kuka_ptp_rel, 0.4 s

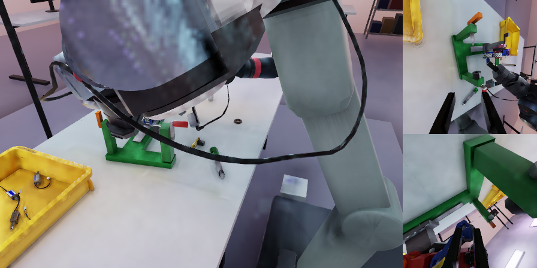R joints -15 -16 33 -112 -7 41 136, 339 22 111, 62 54 -57, -15 79 59, 16. L joints -4 89 -10 -128 93 36 56, 285 215 208, 25 -56 -79, 1 -81 58, 43. Camera -87 676 538, 33 -77 -54, -92 -39 -1

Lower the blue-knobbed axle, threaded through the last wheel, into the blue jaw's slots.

R: PTP_REL {A1 0.02, A2 -0.54, A3 -0.13, A4 0.26, A5 -0.50, A6 -0.58, A7 -0.06}
R: GRIP(0.0)
L: GRIP(43.6)
